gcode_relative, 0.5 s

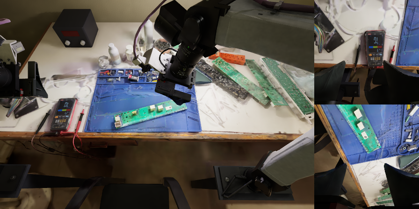R 253 -192 139, 8 23 -97, 98 -20 3, 87. L 240 296 136, 48 2 -88, 3 -100 0, 87. Camera -19 -122 524, 49 1 -87, 1 -100 0

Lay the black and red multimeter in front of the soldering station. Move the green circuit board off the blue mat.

T1 G91 G1 X-5.1 Y46.9 Z-25.1 A-1.1 B1.8 C13.1 S87.0
T2 G91 G1 X-3.9 Y-20.9 Z-28.6 A0.3 B-0.1 C0.7 S87.0
